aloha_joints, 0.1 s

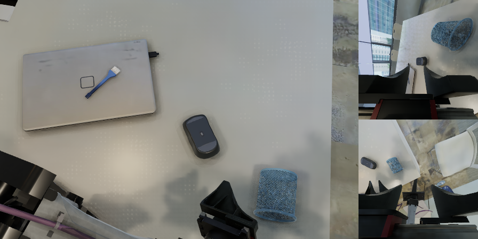R joints -12 84 111 -88 -5 -9, 268 -276 319, 49 -1 -87, -2 -100 0, 87. L joints -77 90 54 -24 -68 5, 219 -18 160, 95 2 -32, -28 -47 -84, 42. Camera 74 -11 811, 30 22 -93, 59 -80 0
[-1.345, 1.568, 0.947, -0.427, -1.185, 0.079, 0.48, -0.205, 1.472, 1.931, -1.533, -0.093, -0.160, 1.00]

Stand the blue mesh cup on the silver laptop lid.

[-1.401, 1.686, 0.905, -0.159, -1.307, 0.329, 0.48, -0.205, 1.472, 1.931, -1.533, -0.093, -0.160, 1.00]
